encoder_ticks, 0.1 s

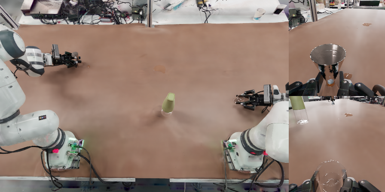R joints 64 -46 -127 -157 10 139 -142, 279 -570 33, 23 83 -50, 96 -27 0, 44. L joints 17 39 4 -113 -80 109 152, 583 529 52, 32 -86 -41, -94 -35 0, 31. Camera -162 23 1024, 42 2 -91, 1 -100 -2
2774,1519,604,263,2160,3633,433,44,2247,2491,2097,757,1143,3286,3780,31

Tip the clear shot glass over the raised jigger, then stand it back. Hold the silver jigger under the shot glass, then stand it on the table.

2774,1519,604,263,2160,3633,433,3,2247,2490,2097,755,1143,3286,3781,0
